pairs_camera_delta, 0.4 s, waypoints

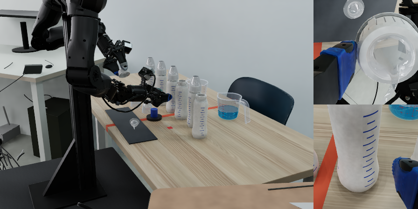R 29 -37 1271, 84 1 54, 51 30 -81, 56. L -128 -125 1296, 54 82 -19, 43 -46 -78, 38. Camera 508, 0 -94 -34

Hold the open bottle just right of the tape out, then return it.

R: position x=+16 y=+2 z=+11 rotation rx=+2.5 ry=+1.4 rz=-4.5 grip=+7 | L: position x=+0 y=-1 z=+0 rotation rx=+0.1 ry=+0.0 rz=-0.1 grip=-17
